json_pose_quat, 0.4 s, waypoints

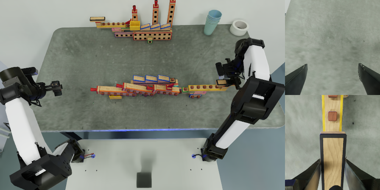R 321 -415 123, 0 -3 -100, 100 1 0, 32. L 242 403 204, 56 10 -82, 18 -98 1, 74. Camera -125 -9 823, 48 1 -88, -1 -100 -1
{"right": {"position": [0.321, -0.415, 0.123], "rotation": [0.008, 0.703, 0.711, -0.010], "gripper": 0.032}, "left": {"position": [0.242, 0.403, 0.204], "rotation": [0.024, -0.950, -0.086, -0.299], "gripper": 0.074}}

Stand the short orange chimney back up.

{"right": {"position": [0.321, -0.415, 0.125], "rotation": [0.006, 0.703, 0.711, -0.005], "gripper": 0.047}, "left": {"gripper": 0.075}}
